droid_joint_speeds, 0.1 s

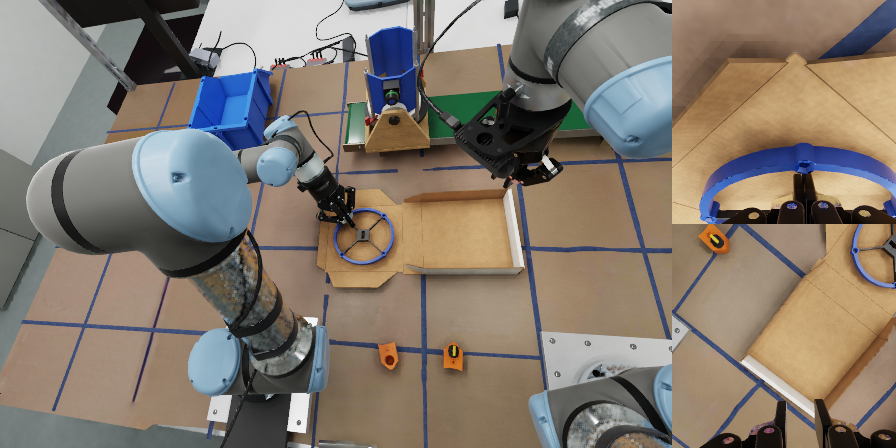R joints 108 -105 101 -85 -90 248, 317 -132 338, 0 0 -100, 75 66 0, 22. L joints -83 -109 -121 -69 69 -34, 379 185 24, -40 -42 -81, 73 -69 -1, 3. Camera -2 2 859, 40 24 -89, 9 -97 -22

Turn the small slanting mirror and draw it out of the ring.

[0.00, 0.00, 0.00, 0.00, 0.00, 0.00, 0.75, 0.00, 0.01, -0.01, 0.00, 0.00, 0.00, 0.73]
